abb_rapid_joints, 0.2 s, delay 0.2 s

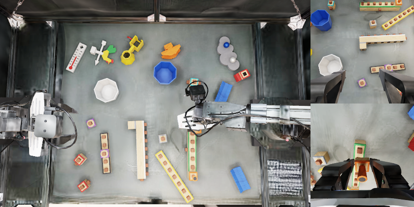R joints -5 3 29 11 60 73, -15 -148 82, -17 -3 -98, 12 -99 1, 31. L joints -5 -47 38 4 64 -6, -8 235 270, 0 -57 -82, -100 1 0, 55. Camera -8 10 864, 10 -1 -100, 1 -100 1
T_ROB_R: MoveAbsJ [-4.8,2.6,28.5,10.7,60.5,73.0], vmax, fine, tool0;
T_ROB_R: g_MoveTo 30.8;
T_ROB_L: MoveAbsJ [-5.0,-47.4,38.5,3.6,63.6,-5.9], vmax, fine, tool0;
T_ROB_L: g_MoveTo 54.8;

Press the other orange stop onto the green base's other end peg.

T_ROB_R: MoveAbsJ [-6.3,4.4,29.7,12.2,56.1,75.8], vmax, fine, tool0;
T_ROB_R: g_MoveTo 17.9;
T_ROB_L: g_MoveTo 55.2;
